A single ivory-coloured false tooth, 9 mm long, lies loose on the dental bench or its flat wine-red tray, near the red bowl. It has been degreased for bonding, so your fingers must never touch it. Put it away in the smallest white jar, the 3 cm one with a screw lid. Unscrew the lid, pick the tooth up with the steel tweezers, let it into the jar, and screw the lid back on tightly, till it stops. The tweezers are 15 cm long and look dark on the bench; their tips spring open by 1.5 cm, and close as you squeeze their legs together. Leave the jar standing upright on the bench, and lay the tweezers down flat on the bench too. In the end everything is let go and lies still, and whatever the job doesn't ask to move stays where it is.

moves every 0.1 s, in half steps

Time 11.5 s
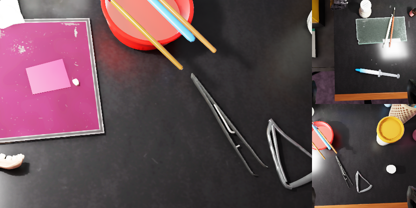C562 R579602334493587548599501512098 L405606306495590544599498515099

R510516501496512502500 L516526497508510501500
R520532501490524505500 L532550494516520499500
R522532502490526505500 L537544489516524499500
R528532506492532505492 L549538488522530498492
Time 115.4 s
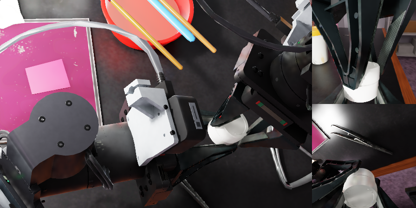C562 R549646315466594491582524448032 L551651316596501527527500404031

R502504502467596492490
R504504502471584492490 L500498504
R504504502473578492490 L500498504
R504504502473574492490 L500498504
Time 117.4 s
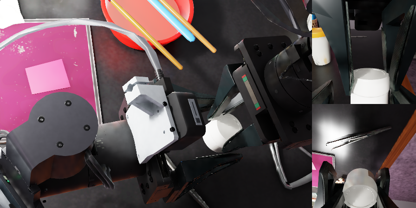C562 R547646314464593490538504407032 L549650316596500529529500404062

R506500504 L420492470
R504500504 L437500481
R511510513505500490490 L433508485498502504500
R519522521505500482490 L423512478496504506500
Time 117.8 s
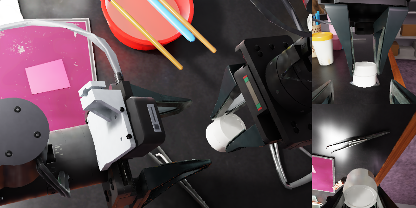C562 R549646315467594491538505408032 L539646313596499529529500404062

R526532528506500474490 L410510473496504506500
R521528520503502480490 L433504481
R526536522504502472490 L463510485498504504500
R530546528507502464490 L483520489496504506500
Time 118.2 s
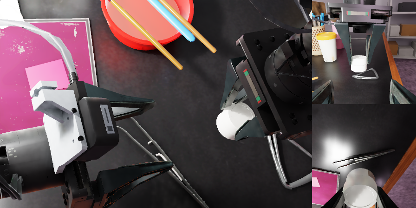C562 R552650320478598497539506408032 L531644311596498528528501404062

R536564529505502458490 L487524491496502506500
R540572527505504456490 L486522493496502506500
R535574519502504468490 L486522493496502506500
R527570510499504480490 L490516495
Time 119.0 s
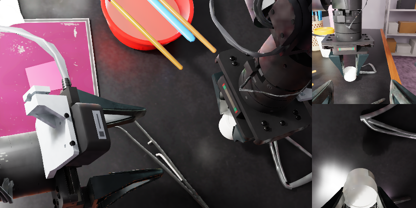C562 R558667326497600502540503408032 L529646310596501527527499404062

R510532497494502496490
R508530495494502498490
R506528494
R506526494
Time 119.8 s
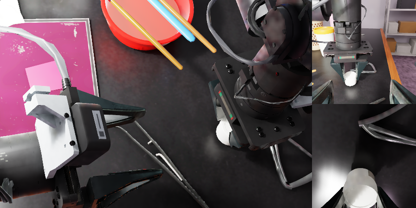C562 R558672326498600501539502408032 L529646310596501527527499404062

R504514494
R504514494
R504514494
R504510494
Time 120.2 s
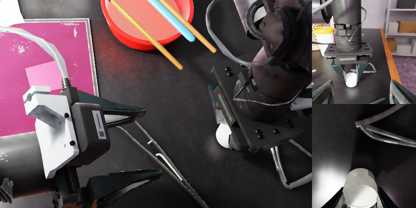C562 R559673326498600500539500408032 L529646310596501527527499404062

R502504496
hold
hold
hold
R500500500500500498529
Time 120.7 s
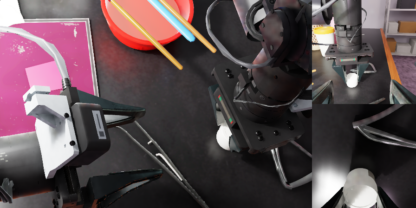C562 R559674326498600499539500408038 L529646310596501527527499404062

R500500500500500498529
R500500500500500500516
hold
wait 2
R500456500
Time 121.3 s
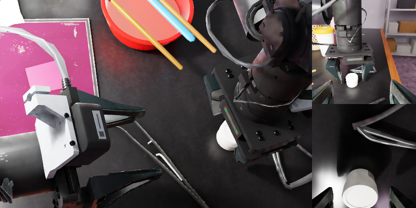C562 R559674325499600498539499408060 L529646310596501527527499404062

R500410500
R495368514508500503500
R490344533520500505500
R490388529518500505500
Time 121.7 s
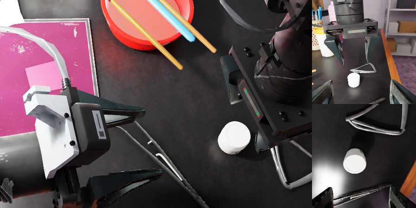C562 R560657324500600495539495408060 L529646310596501527527499404062

R492438524516500503500
R495472512510500503500
R497478508508500503500
R497478508508500503500
R497478508508500503500
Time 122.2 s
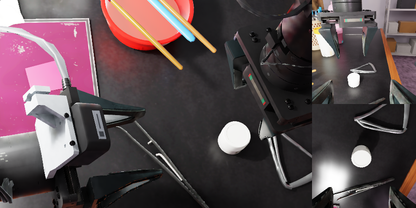C562 R559654325499600497539498408060 L529646310596501527527499404062

R497478508506500502500
R497482508
R498490506
hold
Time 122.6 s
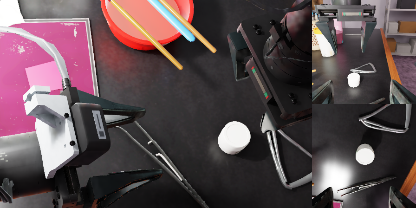C562 R559651326499600500539500408060 L529646310596501527527499404062

hold
hold
hold
hold
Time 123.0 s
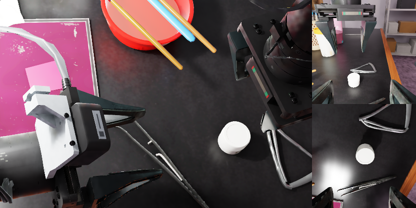C562 R559651326499600500539500408060 L529646310596501527527499404062

hold
hold
hold
hold
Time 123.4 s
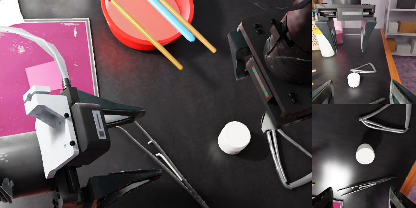C562 R559651326499600500539500408060 L529646310596501527527499404062

hold
hold
hold
hold
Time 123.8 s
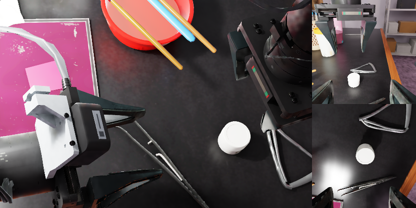C562 R559651326499600500539500408060 L529646310596501527527499404062

done
